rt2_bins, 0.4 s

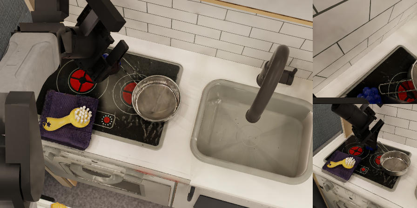R 456 49 94, 52 -45 -73, -65 -76 1, 69. Camera 84 -164 916, 34 10 -93, 27 -96 0

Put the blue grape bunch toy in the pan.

0 129 128 128 128 129 127 17
